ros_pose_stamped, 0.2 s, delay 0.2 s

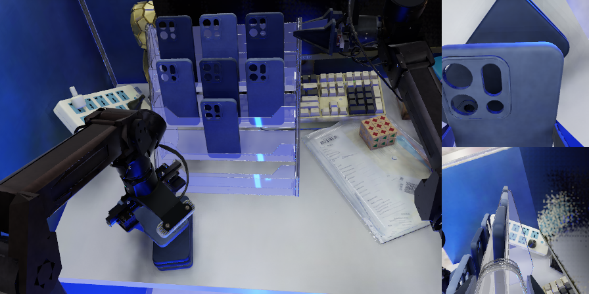R 578 -32 301, 6 100 5, 95 -5 -30, 41. L 298 253 93, -1 1 -100, -77 63 1, 71. Camera -121 2 766, 65 15 -74, 9 -99 -12
right_pose: {position: {x: 0.5784, y: -0.0317, z: 0.3014}, orientation: {x: -0.570, y: -0.390, z: -0.446, w: 0.569}}
right_gripper: {position: 0.0408}
left_pose: {position: {x: 0.2980, y: 0.2529, z: 0.0933}, orientation: {x: 0.428, y: -0.904, z: -0.005, w: 0.002}}
left_gripper: {position: 0.0707}

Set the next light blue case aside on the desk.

right_pose: {position: {x: 0.5786, y: -0.0314, z: 0.3012}, orientation: {x: -0.571, y: -0.389, z: -0.447, w: 0.569}}
right_gripper: {position: 0.0256}
left_pose: {position: {x: 0.3004, y: 0.2731, z: 0.1061}, orientation: {x: 0.576, y: -0.817, z: -0.003, w: -0.001}}
left_gripper: {position: 0.0582}
